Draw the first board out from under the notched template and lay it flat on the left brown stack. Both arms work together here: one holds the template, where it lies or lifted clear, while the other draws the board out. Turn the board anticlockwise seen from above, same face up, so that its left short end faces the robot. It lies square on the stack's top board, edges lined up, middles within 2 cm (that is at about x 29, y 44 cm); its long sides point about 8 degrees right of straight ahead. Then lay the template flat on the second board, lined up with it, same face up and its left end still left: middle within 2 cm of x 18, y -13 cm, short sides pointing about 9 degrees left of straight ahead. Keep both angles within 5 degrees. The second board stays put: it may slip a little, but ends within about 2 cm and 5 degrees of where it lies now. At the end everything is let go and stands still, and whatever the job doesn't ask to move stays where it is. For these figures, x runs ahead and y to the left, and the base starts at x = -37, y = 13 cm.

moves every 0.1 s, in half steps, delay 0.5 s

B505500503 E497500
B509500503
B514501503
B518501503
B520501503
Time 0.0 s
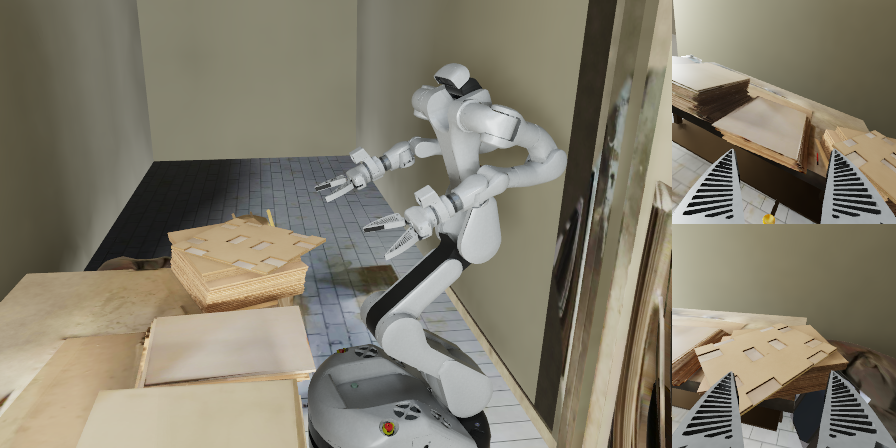C521 R481665770412538471468498595119e642620803 L524662647412536469458472586119e673620714 E500542

B521501504
B521501504
B521501504
B521501503
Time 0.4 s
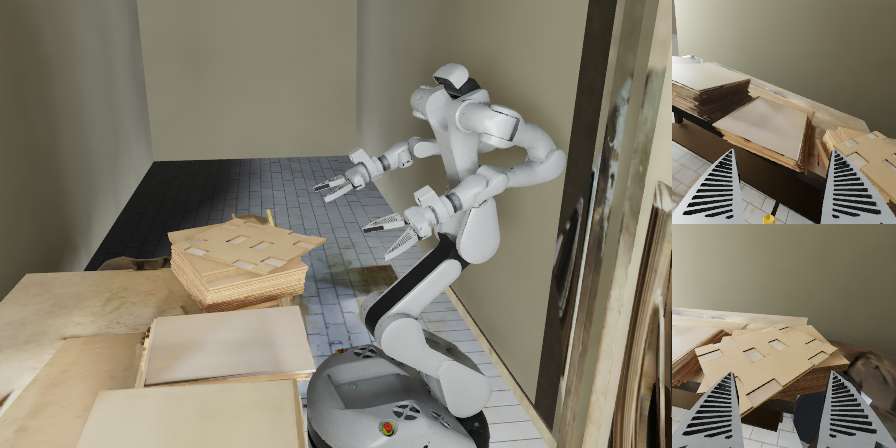C521 R480665769412538471468498595119e641620803 L523662646412536469458472586119e671620714 E500542

B521501503
B521502503
B521502504
B521502504
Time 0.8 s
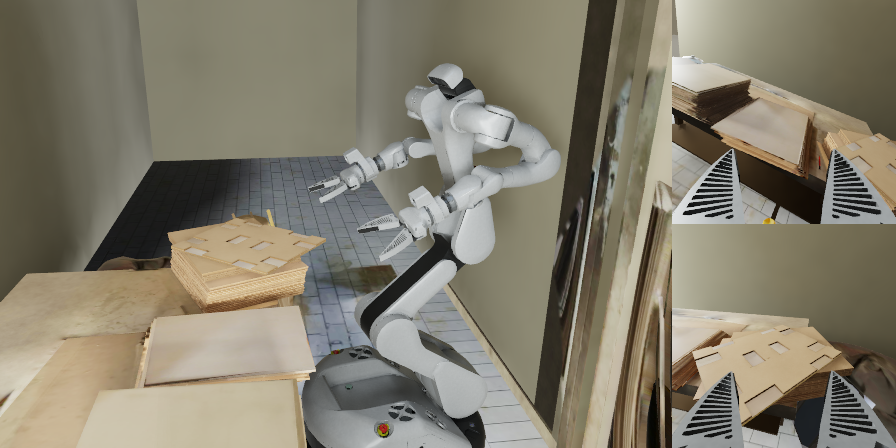C521 R475665767412538470467498594119e636620802 L519662644412536468457472586119e667620713 E500542

B521502504
B521502503
B521502503
B521502503
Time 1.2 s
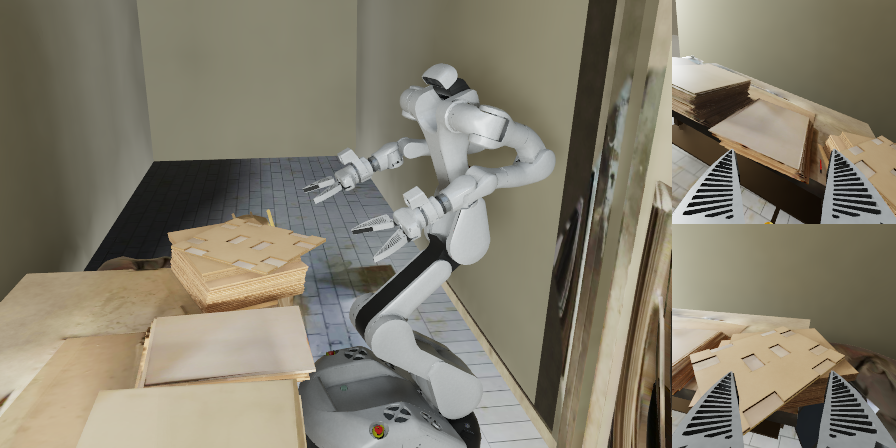C521 R470665765412538469466498594119e631620801 L515662643413536467456472586119e663620713 E500542

B521502504
B521501504
B516501503
B511501501
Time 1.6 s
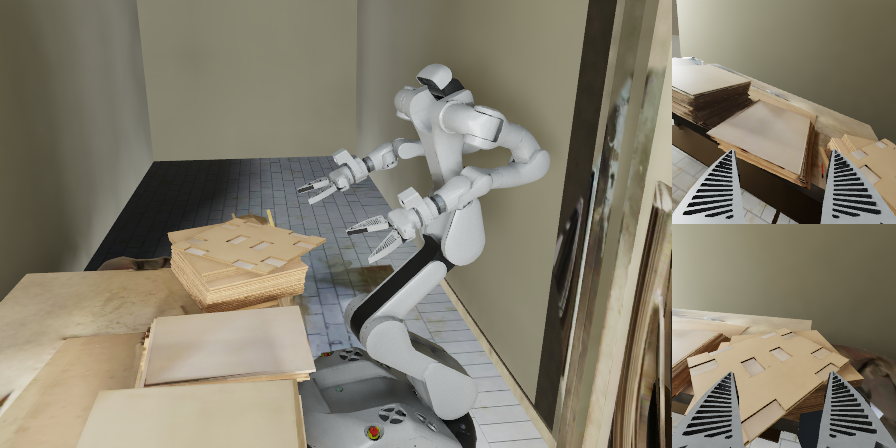C521 R465665763413538469466498594119e626620800 L511662641413536467456472585119e658620712 E500542

B507501501
hold
hold
hold
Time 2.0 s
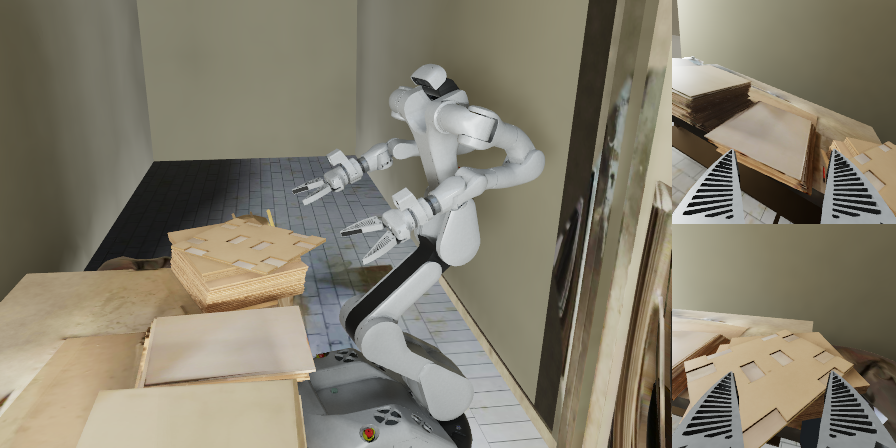C521 R461665761413538468465498594119e621620799 L508662639413536466455472585119e654620711 E500542

hold
hold
R484510490501494498500 L484510509511512500492
R471518481504486495500 L470520519522524499492
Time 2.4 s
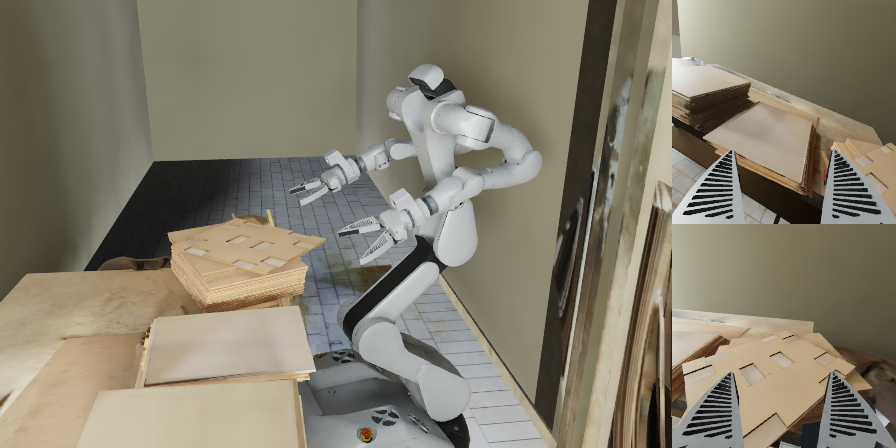C521 R459665760413538468465498594119e618621798 L505662638413536466455472585119e652621710 E500542

R465520474504484495493 L458518523525528503488e468588418
R464516472504484495494 L452516525525528503492e470582397
R463518474504484495493 L458524523522528499488
R461518473504484495500 L458524523522528499492
R461518473504482495494 L458522523523528500488
R461518473504482495500 L458522523526526499492e455538390
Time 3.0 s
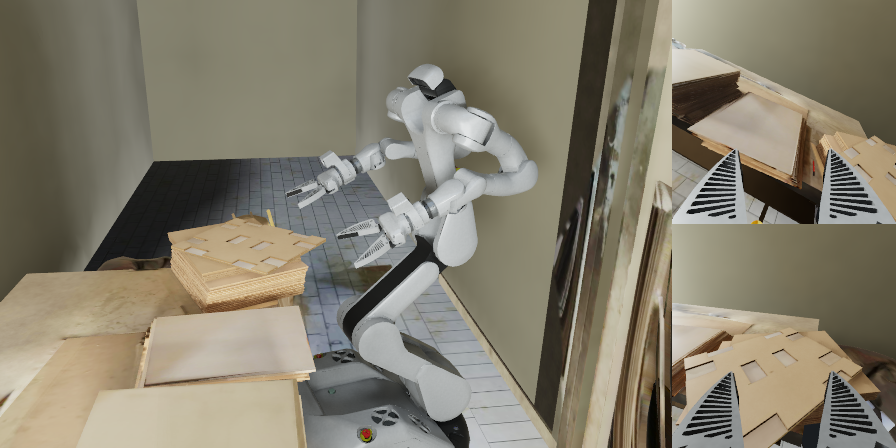C521 R456667759415540465461498592119e615626799 L504664640411539476462466586110e649627707 E500542

R461518473504484495494 L456522527526524499487e460524394
R460518475504484495500 L462532522525520494491
R460518475506482496494 L460530534528518493487
R460518477506482496500 L456528539530516494491e447518436
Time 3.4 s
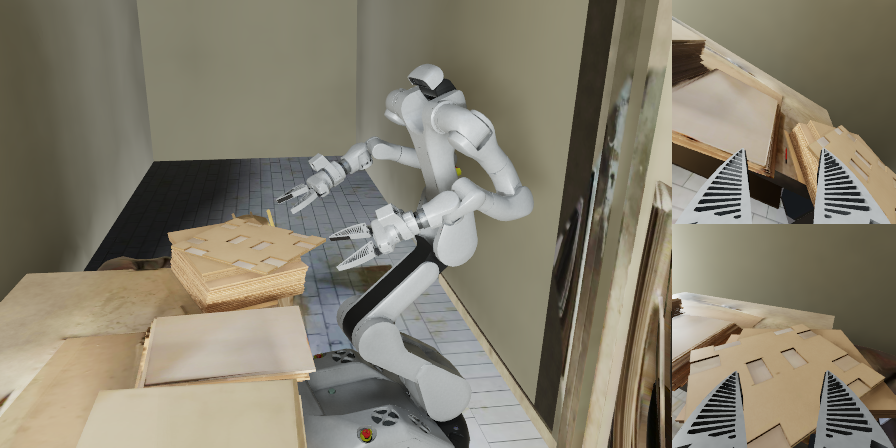C521 R449672753422545456449497586107e599643804 L495669646408540504481448583092e641643686 E500542

R460516477504484495494 L454526543530512494487e452512446
R457518478504484495500 L457532535529508489491
R460518477506482496494 L458530544531508490487
R462518475506482496500 L454526549533506491491e445516476
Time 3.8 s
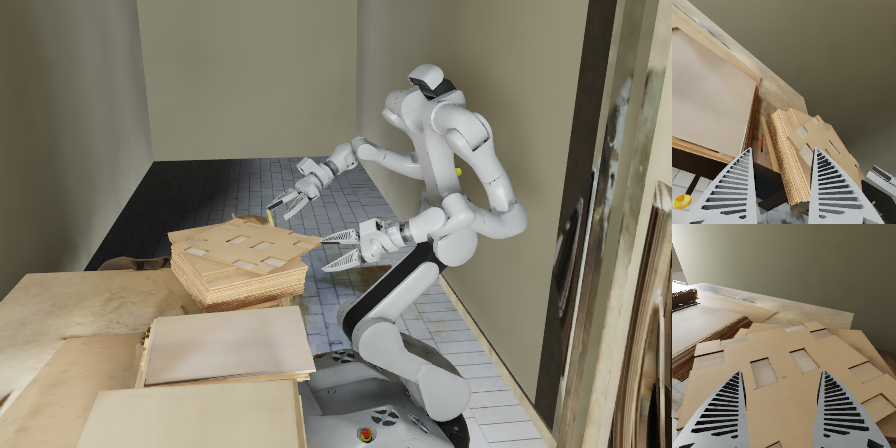C521 R442676748430549448439497579099e582652808 L487674652411538527493432573074e631650668 E500542

R476510485503490497500 L473518528520502492500e478500473
R474510484503490497495 L473522520516502491491
R472520477504486495495 L465526538525504490491
R475512487503490497500 L474518529519504494500e477496470
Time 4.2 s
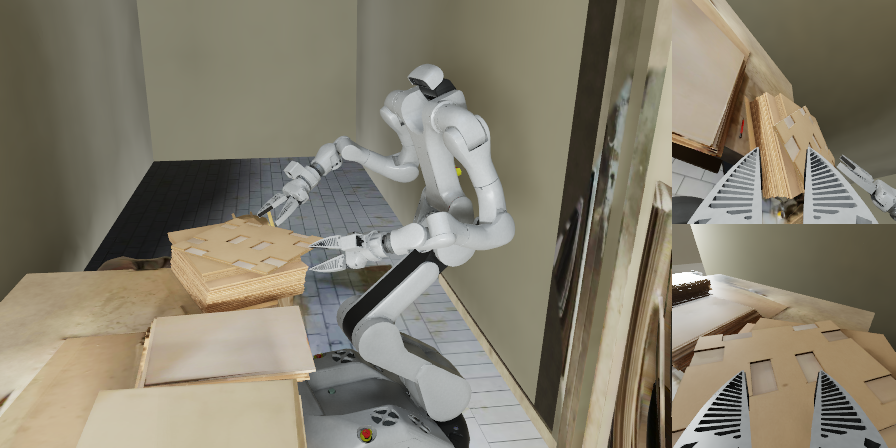C521 R435681743438553442430497571091e565656813 L478679662416534542495417556056e620654659 E500542

R477506487501490498500 L475514527517504495492e485490460
R476508483501488496500 L475522521518502492492
R474508484503490497500 L475522523518502492496
R482502491 L483512513510502495500e486488467
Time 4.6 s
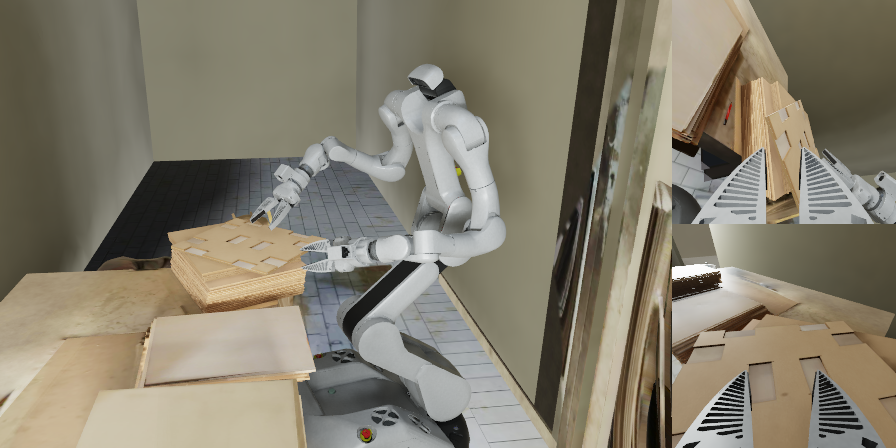C521 R430684739446556438424497564084e552657816 L471683670419531550491409541042e612656656 E500542

R488502493502496501492 L486508514510502497491e494482459
R489504490501494498492 L488514504508502495491
R486504491501494498500 L488514509508502495495
R488502493 L488508509507502498500
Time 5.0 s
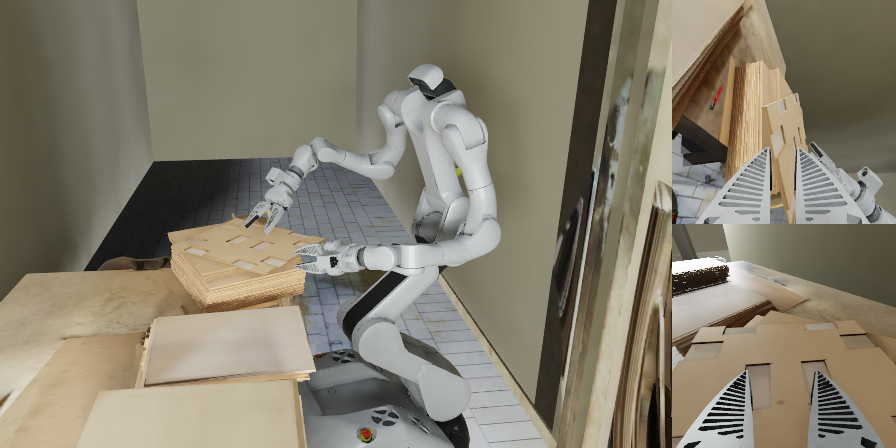C521 R426687736452559435419498559083e543656817 L466686677422526557488405528032e607655651 E500542

R492502493501496498500 L492506510507502498500e495482466
R494502493e480492508 L494508511e497478461
R491502495500496500500 L494512493501498496500
R492502497 L496508500505500498500
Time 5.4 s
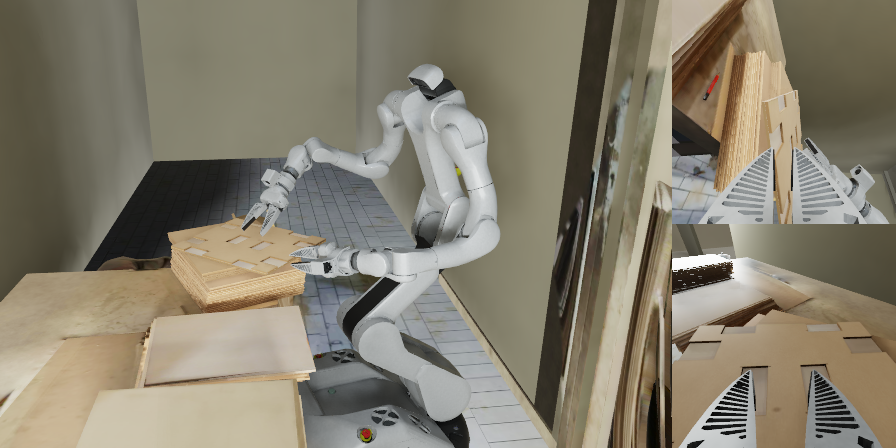C521 R423688735455560434417498556074e538655818 L463688680423524560486403520022e604654646 E500542

R493502495503498499500 L493508506505502498500
R496502494 L493504506e491488478
L499502504e498486478
L499504491
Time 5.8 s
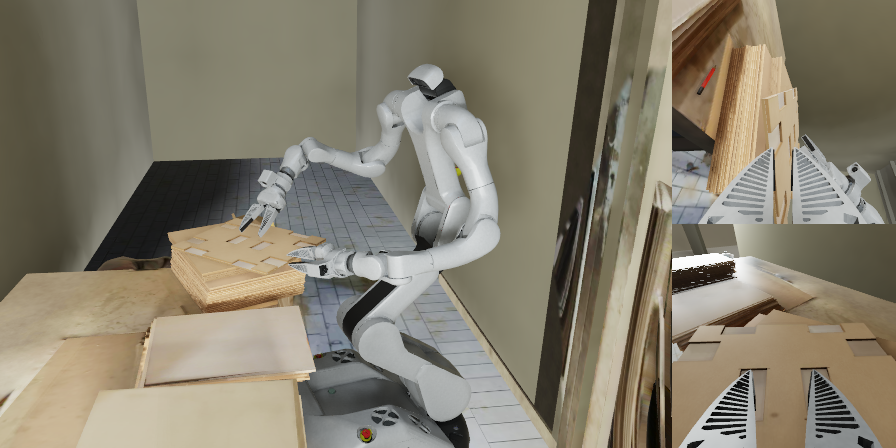C521 R422689733457560433416499554074e535654818 L461689682424522561485402517022e602652642 E500542

L500500496
hold
hold
hold
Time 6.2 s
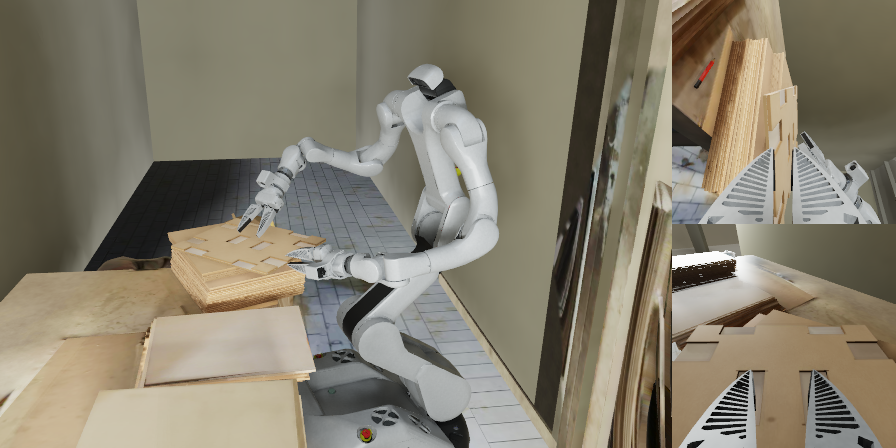C521 R421689733457561433415498553074e532654819 L460690684425521563484402513022e601651640 E500542

hold
R499512502 L494522504506500507500
R499524502500498500500 L488544509514500514500
R499528502 L478538513515500516500
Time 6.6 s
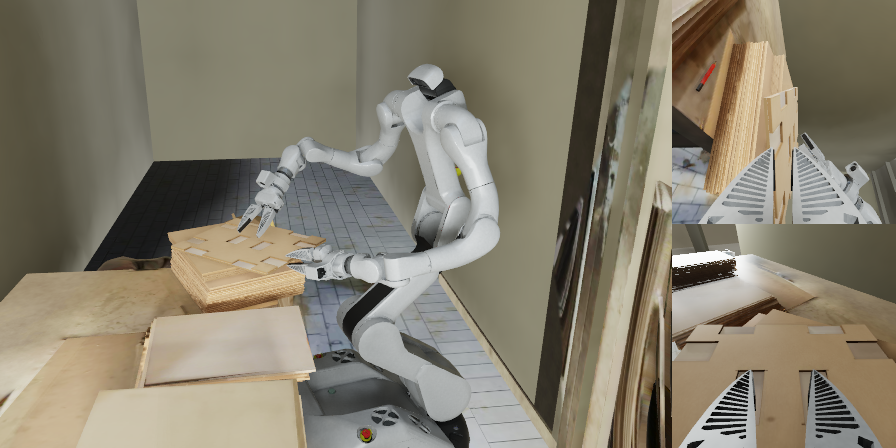C521 R421689733457561433415498553074e532654819 L460690683425521563484402514022e601650639 E500542

R499530504 L469522514515498516500
R499526504 L454508526509498512500
R499520504 L444502537
R497512503 L455492528
R497510503 L466498524
R497508503 L468502524
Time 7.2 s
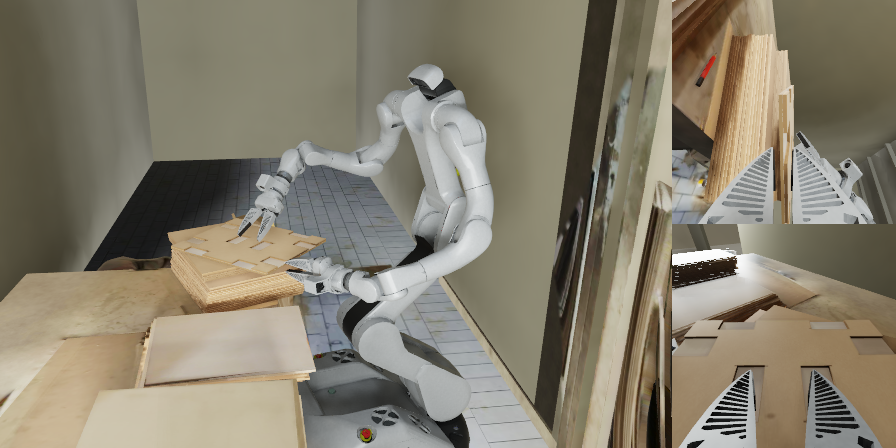C521 R421693733459561433414499552074e533654819 L458697686424508564493400505022e594652639 E500542

R497506503499500502489 L479500518500500500489
R497504501499500502489 L492500505500500500489
R499504502500500500494 L497502501500500500495
R501504503
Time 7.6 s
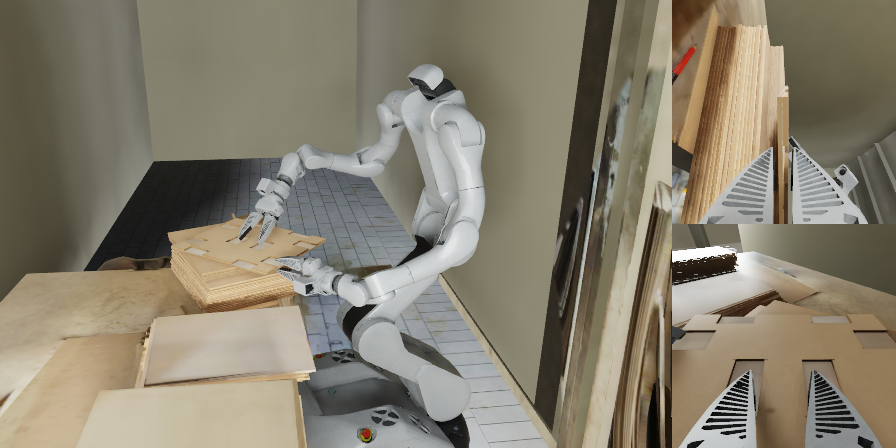C521 R421696733459561433414499552074e534654819 L450697692423504564497400502022e586654642 E500542

R501504503
R499504502
R499504502502500501486 L500496500501500503488
R501504503502500501486 L500494500501500503488
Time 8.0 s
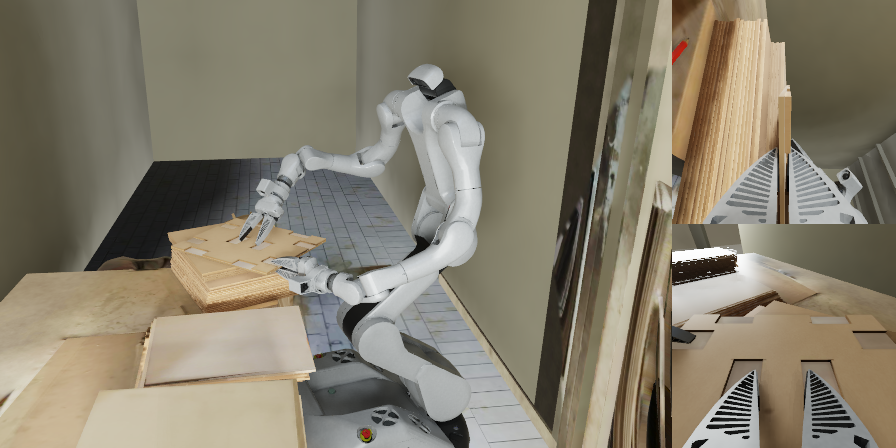C521 R421697733458561432414499552063e534654819 L446698695423504564496400502011e583655643 E500542

R499492504503502499492 L498488499501500503493
R499478504501502498492 L498484499503500503493
R497468501500500500492 L498480499505500504493
R496462499 L498480499
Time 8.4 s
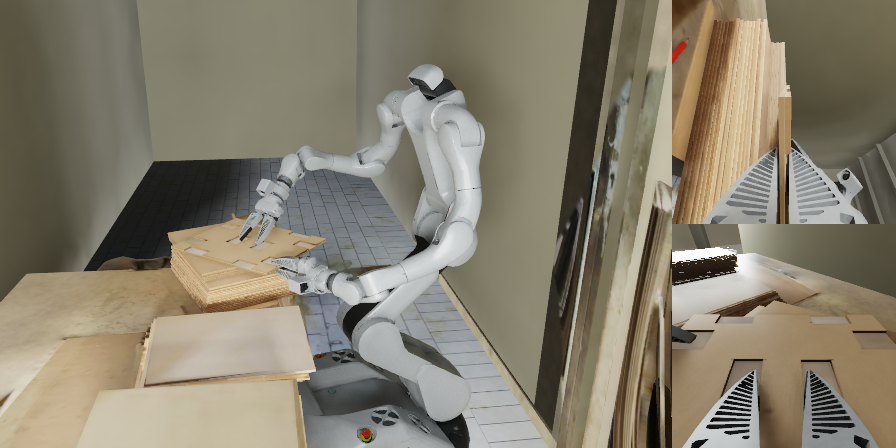C521 R421697733458561432414499552063e534654819 L446698695423504564496400502011e583655643 E500542

R495464496 L500484500503500503493
R495468496 L500486500
R496472494 L502490501
R493472495 L503492499503500503493
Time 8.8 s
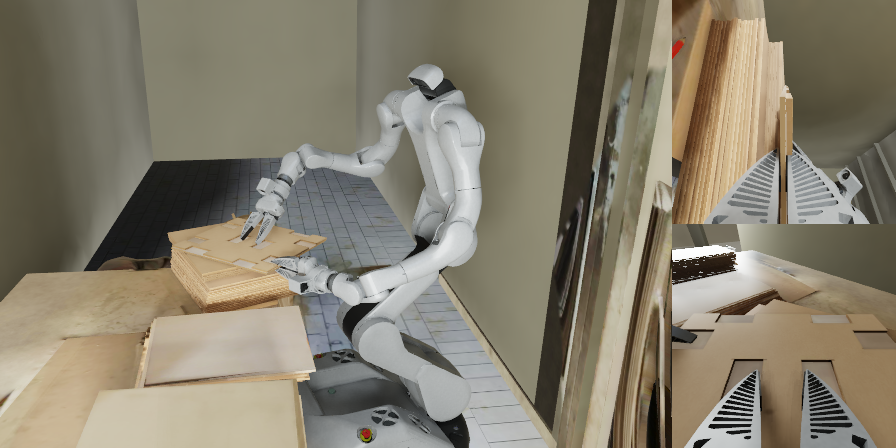C521 R422696734459562433415500552057e534654819 L446697695423503564498400502007e583655643 E500542

R493474495 L503492499
R495474496 L500492500
R495474496 L499488497
R495478496 L499488497
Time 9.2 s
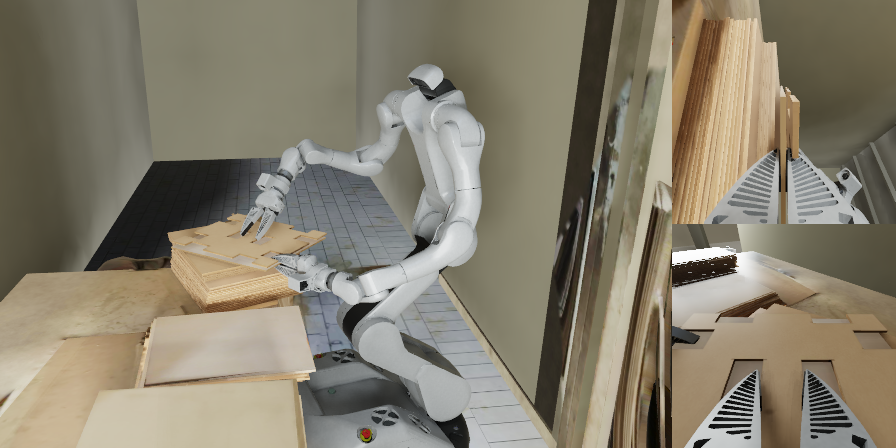C521 R422692734459562433415500552057e533653819 L446695695423501564499400501007e583655643 E500542

R495482496 L499490497
R495484496 L501492498
R495484496 L501492498
R495486496 L501492498
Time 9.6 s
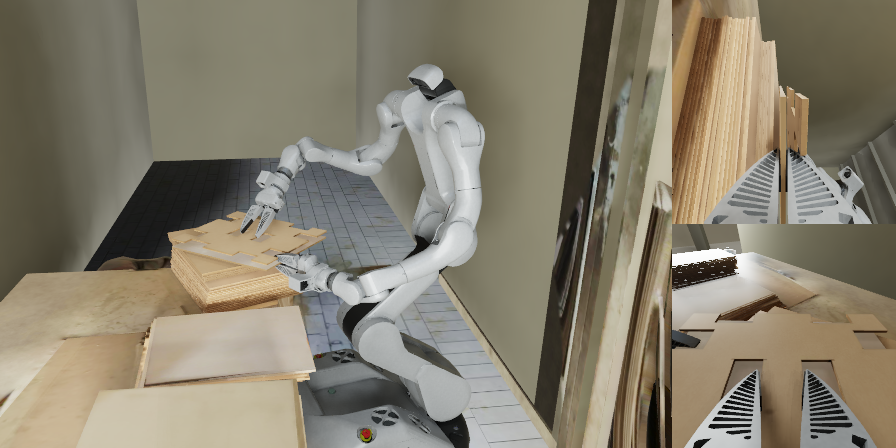C521 R422690734459562433415500552057e532653819 L446694695423500564500400500007e583655643 E500542

R497490497 L500494500
R497494497
R499496497
hold
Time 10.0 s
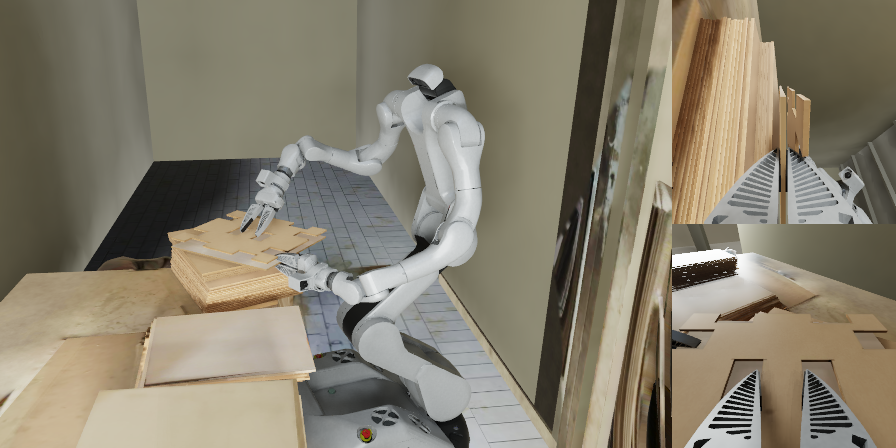C521 R421689734459562433415499552057e531653819 L446694695423500564500400500007e583655643 E500542

hold
hold
hold
R500492500 L507500470500494500493
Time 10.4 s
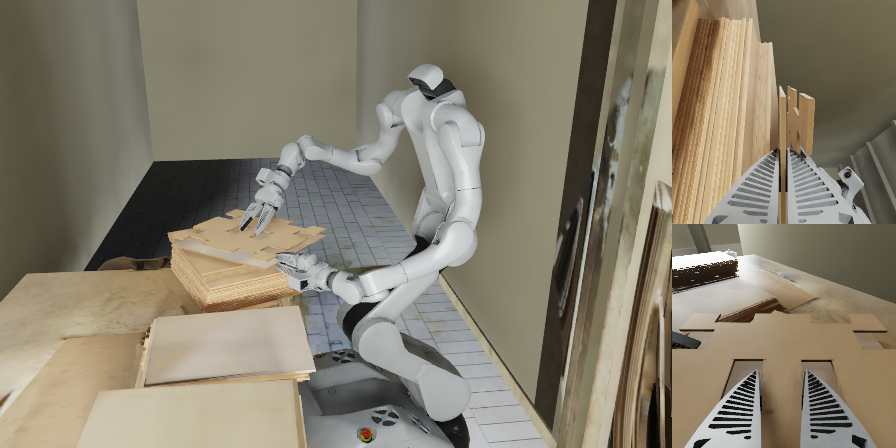C521 R421687733459561433414499552057e531653819 L446693695423499564501400499007e584655643 E500542

R500484500 L513500441500488500493
R499482502 L516502427500486500493
R499490502 L517506430500486500493
L516504427500486500493
L516504427498484499493
L516502427498484499493
L518506428498486499493
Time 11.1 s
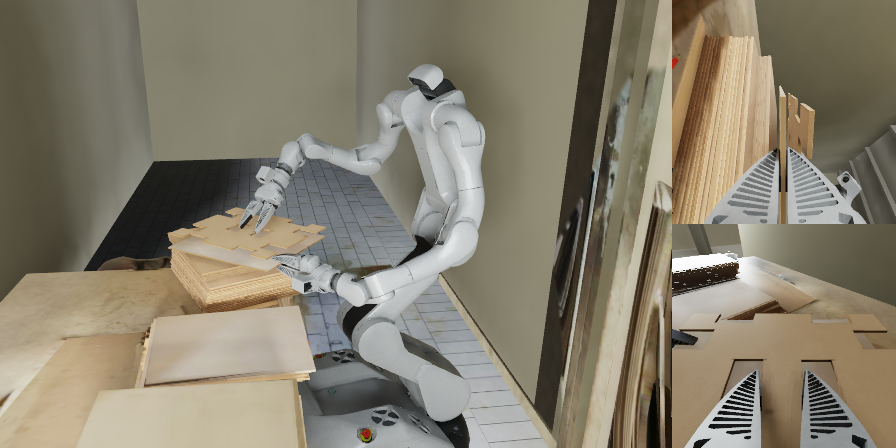C521 R421685733458561432414499552057e531653820 L447692689421498561501400499007e587654642 E500542

L517508430499486497493
L517504425500484500493e528498506
L517506425498484499493
L517508432501486498493
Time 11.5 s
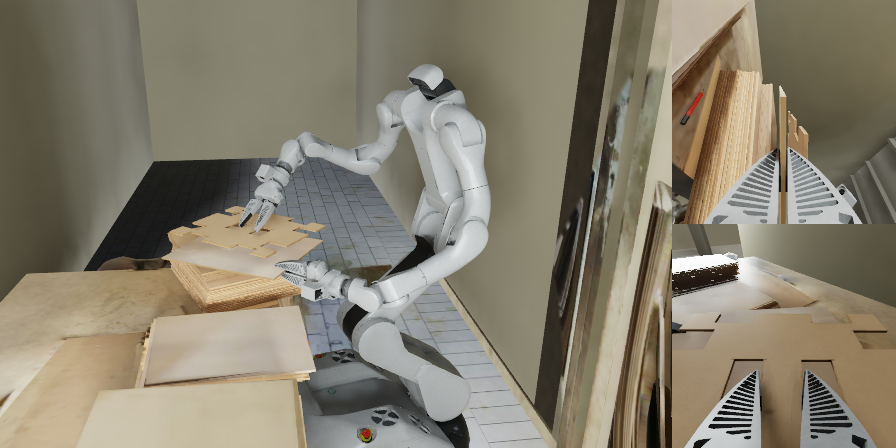C521 R421684733458561433414499552057e530653820 L451692673414498552502400499007e594653641 E500542

L517506432501486498493
L519506426498484499493
L517506425498484499493
L516506427501486498493
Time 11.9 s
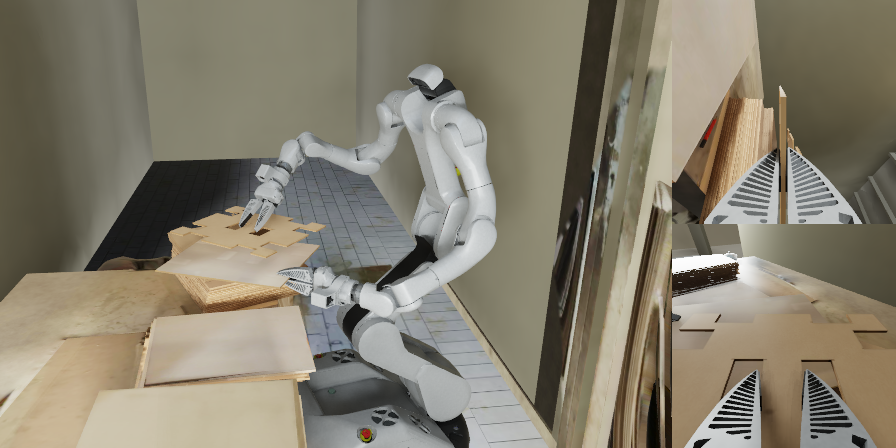C521 R421684733458561433414499552057e530653820 L454692660410498544502400499007e599652641 E500542

L517504425501484498493
L517504425498484499493
L517508425498484499493
L518506423498484499493
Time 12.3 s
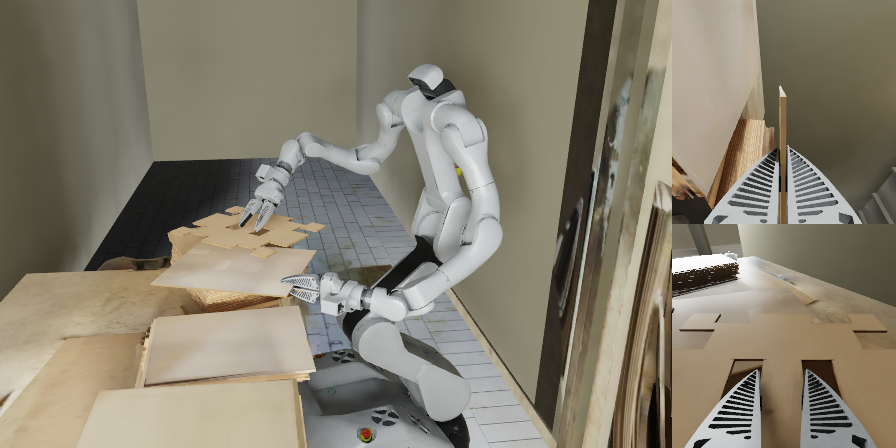C521 R421684733458561433414499552057e530652820 L458692644406498533502400499007e604651641 E500542

L518504423499484497493
L517504425501486498493
L518508423501486498493
L518504423498484499493e501502503
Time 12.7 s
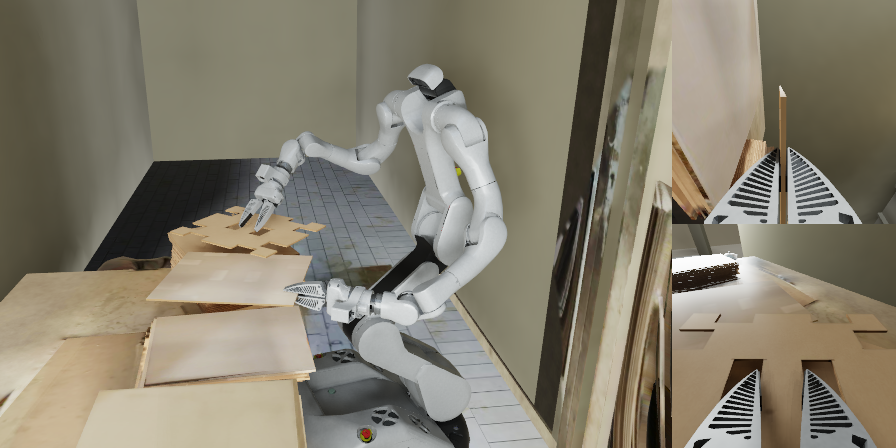C521 R421684733458561433414499552057e530652820 L462692630403498524502400499007e607650641 E500542

R486504503500510500490 L516498423497484501493e500502504
R474506507500520500490 L515504429500486500493
R471508509500524500490 L515504429501486498493
R469510508500526500490 L514506426499484497493
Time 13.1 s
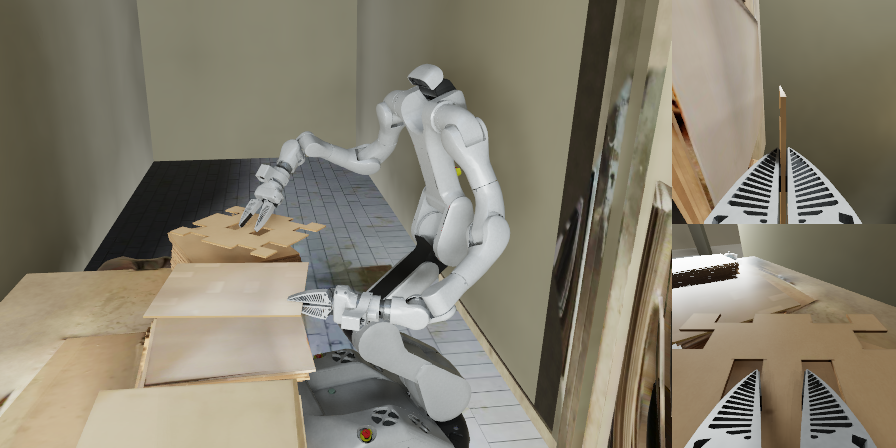C521 R421684733458561433414499552057e530653819 L466692616401499514501400499007e609649640 E500542

R468510507500526500490 L512512432499486497493
R473506505500522500490 L511512447499490497493
R470506506500522500490e503514463 L508514460498492499493
R469506508500524500490e504512461 L505520468499494497493
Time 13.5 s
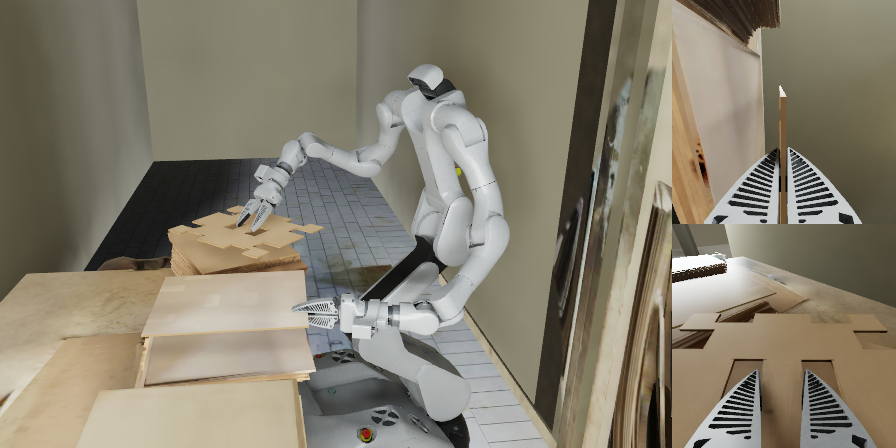C521 R418685735453561437419499559057e531655816 L469692601400498504502400499007e609649640 E500542

R475506504498520499490 L503526475500496496493
R489502496497510501490 L501516485
R490504498499510502490 L498514493
R486506503500512500490 L498518495
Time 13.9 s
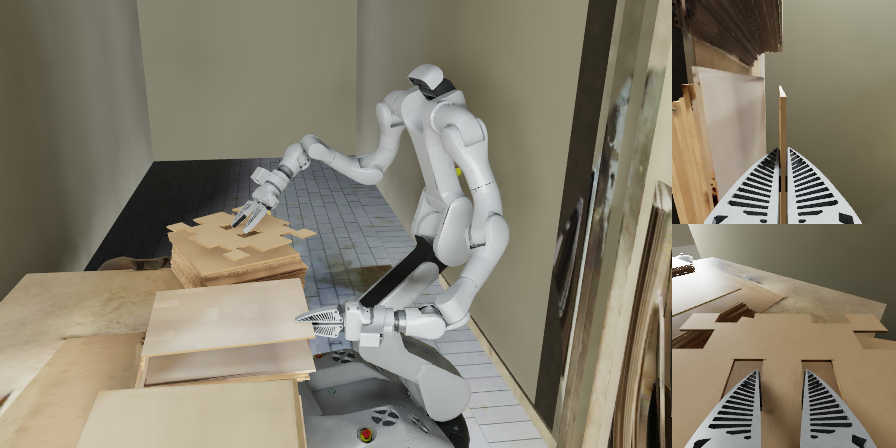C521 R412686737444562445429499571057e532658808 L472693591400499497501400499007e609648639 E500542

R487506501500510500490 L500518496
R486504503500510500490 L500514494497498497493e497502503
R488506504500510500490 L500516496
R488506504500508500490e495502490 L497516497
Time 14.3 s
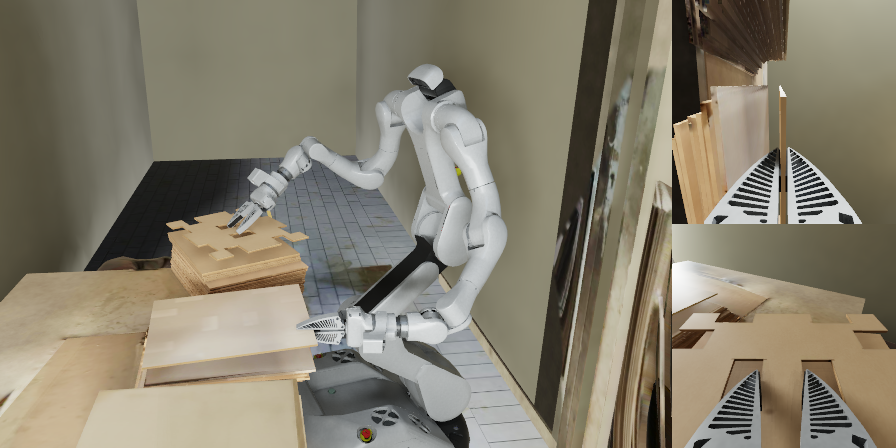C521 R407687738436561453440499580057e532660801 L473696586400500494500400499007e607647637 E500542

R489506502502508501490e495500492 L497514497499498497493
R491502501502506501490 L499512497
R497502497 L499508497
R500504496 L501506496
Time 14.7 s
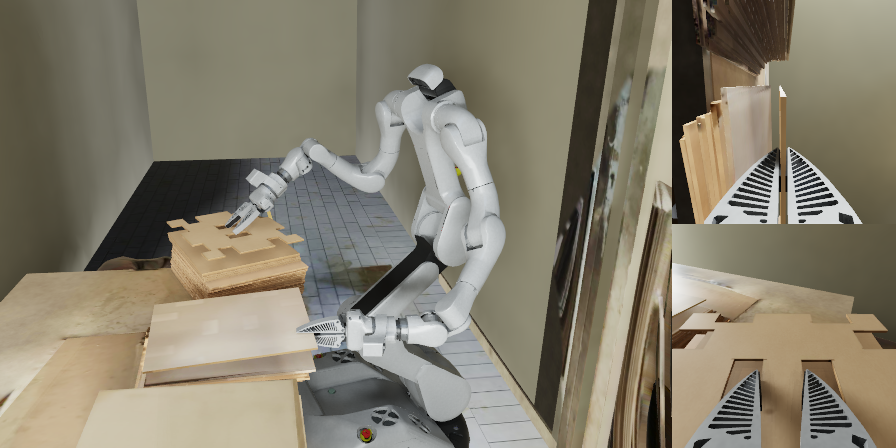C521 R404688739433561458446499584057e533661797 L473699586400501494499400499007e605648637 E500542

R501504496 L501506496
R501502496 L501506496
R501502496 L501506498
L501506498
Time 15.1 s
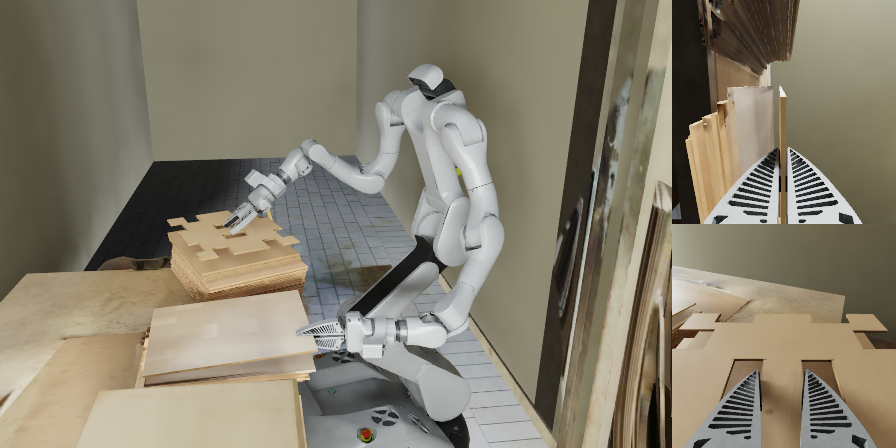C521 R402688740431561461450498587057e532662795 L473700586400501493499400499007e605648637 E500542

L501504498
hold
hold
hold
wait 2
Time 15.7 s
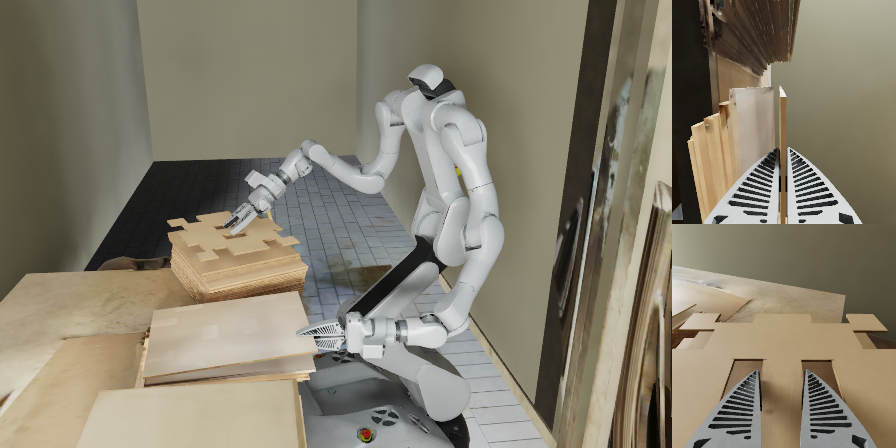C521 R403688740431561461450498587057e532662794 L473701586400502493498400500007e605648637 E500542

hold
L498510499501500496493
L500520500502500494493
L500514500501500492514
L499506502502502490507
L502500507502502482524
L501496509502502477518
Re493498512 L499494515501502473531
Re494496515 L497498514504502467522
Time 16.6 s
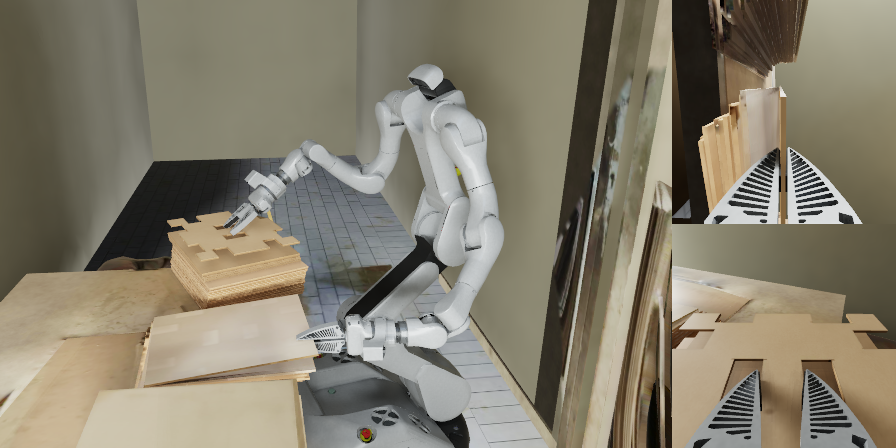C521 R403688740431561461450498587057e533662794 L473703585400505492495400500008e605648637 E500542

L497496514504502472529
L499494515503504475520
R498510499 L517498511501502485510
R498520499 L534498506
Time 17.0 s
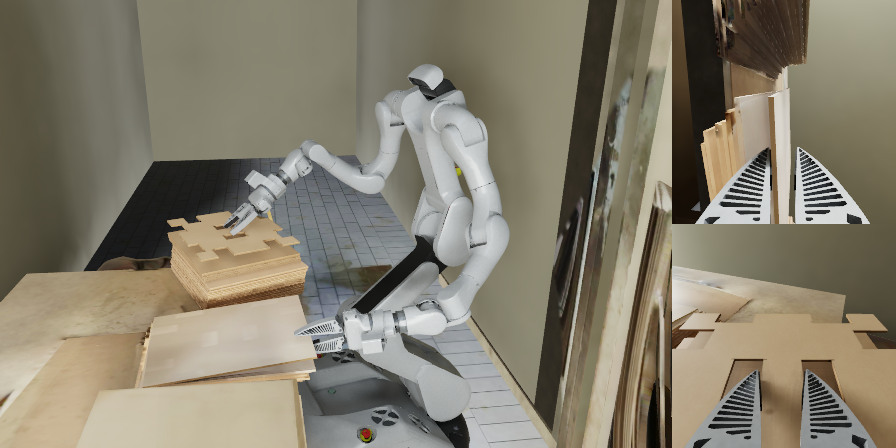C521 R403688740431561461450499587057e533662794 L472703584402519492481402499037e610648639 E500542

R498524499 L546506508
R497524503e504496525 L546508513
R497524501e503496527 L544506514
R499524502 L544504514
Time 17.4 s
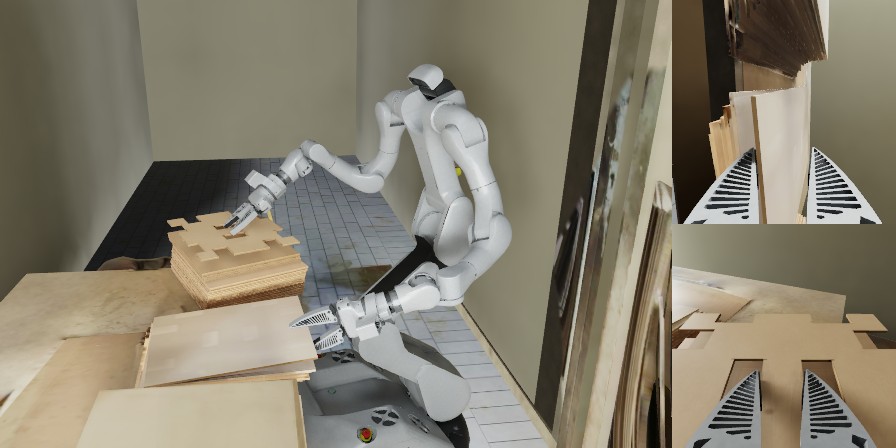C521 R403688740431561461450499587057e532661796 L472701585407537493464407497070e613648642 E500542

R500522500 L548504513
R500520500 L550502514
R499514502 L544498514
R499512504 L538494514
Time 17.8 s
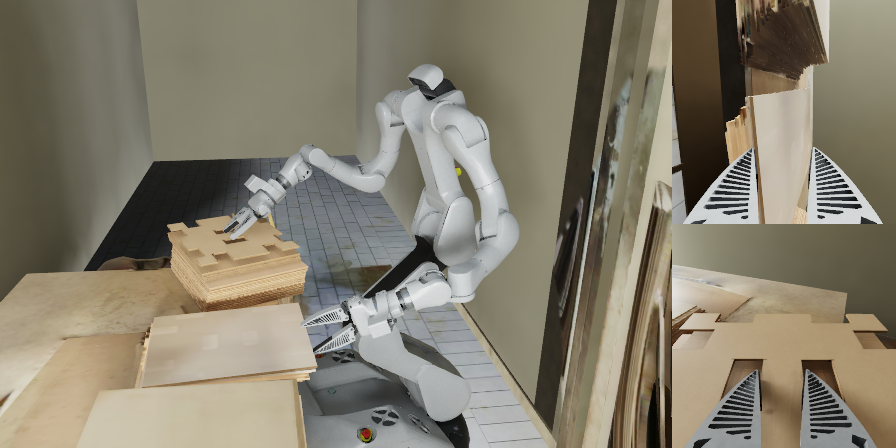C521 R402693739431561461450499587057e534661798 L480701585408537492463407497071e619647644 E500542

R499506502500500500514 L521498512
R499504502e495496513 L509508512
L503508510
R503506503501500498492 L503508510
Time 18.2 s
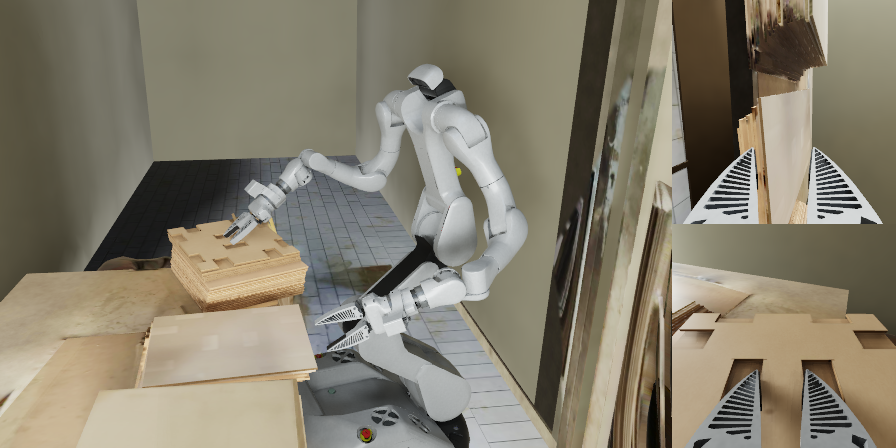C521 R402697739431561461450499587057e535661800 L489699586407537492463407497071e625645646 E500542

R504506501499500497491 L503508510
R504506501499500497495 L503508510
R500504504 L502506507
R499502504 L500504504
